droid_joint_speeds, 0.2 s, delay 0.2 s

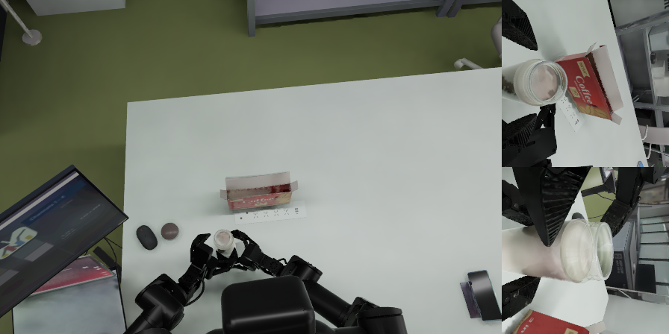R joints -5 -14 50 -71 -7 -7 8, 364 114 96, 53 75 -38, 82 -58 0, 70. L joints 15 45 -31 -121 28 24 10, 361 95 170, 67 -46 -57, -57 -82 -1, 95. Camera 70 10 1468, 39 -2 -92, -10 -99 -2

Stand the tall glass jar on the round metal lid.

[0.00, 0.00, 0.00, 0.00, 0.00, 0.00, 0.00, 0.69, 0.01, 0.01, -0.01, 0.00, -0.02, -0.02, 0.00, 0.49]
